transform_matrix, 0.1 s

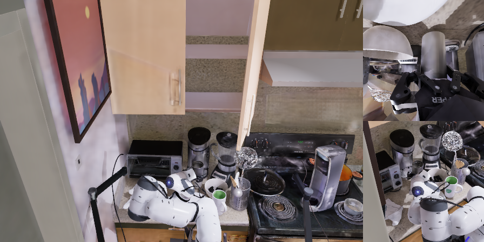R 578 63 120, 77 -47 -44, 53 85 1, 76. Camera -934 46 1397, 87 7 -49, 8 -100 0
matrix: -0.364 0.526 0.768 0.578 0.239 0.850 -0.469 0.063 -0.900 0.012 -0.435 0.120; gripper: 0.076

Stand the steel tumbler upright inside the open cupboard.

matrix: -0.379 0.528 0.760 0.559 0.237 0.849 -0.472 0.062 -0.895 0.001 -0.447 0.199; gripper: 0.036
